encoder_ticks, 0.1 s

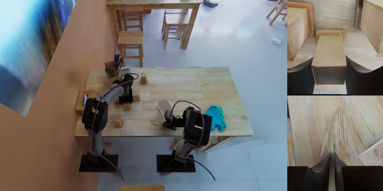R joints -19 98 38 -44 -61 -104, 230 -170 19, 18 86 -47, 98 -22 -3, 6. L joints -21 116 89 -51 -7 -28, 377 85 54, 24 3 -97, 13 -99 0, 42. Camera -126 -45 990, 52 1 -86, 0 -100 -1
1826,3164,2485,1549,1353,869,6,1804,3372,3062,1473,1972,1724,42

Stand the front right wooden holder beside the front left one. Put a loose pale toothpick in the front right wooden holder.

1827,3164,2486,1548,1370,871,0,1804,3372,3062,1473,1972,1724,26
